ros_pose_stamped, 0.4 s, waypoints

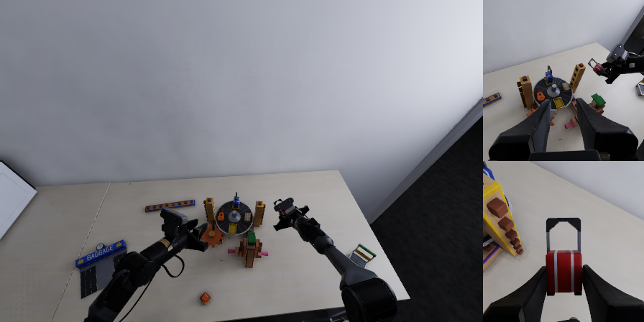R 412 -223 158, 67 10 -73, 42 -87 26, 40. L 269 117 353, 71 -51 -48, -49 -85 19, 31. Camera -40 7 971, 69 -4 -72, -3 -100 2
right_pose: {position: {x: 0.4124, y: -0.2231, z: 0.1579}, orientation: {x: 0.897, y: 0.250, z: 0.362, w: 0.046}}
right_gripper: {position: 0.0396}
left_pose: {position: {x: 0.2690, y: 0.1171, z: 0.3527}, orientation: {x: 0.842, y: -0.176, z: 0.465, w: 0.208}}
left_gripper: {position: 0.0313}

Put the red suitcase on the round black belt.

right_pose: {position: {x: 0.3956, y: -0.1826, z: 0.2036}, orientation: {x: 0.839, y: 0.309, z: 0.447, w: 0.037}}
right_gripper: {position: 0.0275}
left_pose: {position: {x: 0.2691, y: 0.1170, z: 0.3534}, orientation: {x: 0.842, y: -0.176, z: 0.465, w: 0.208}}
left_gripper: {position: 0.0319}
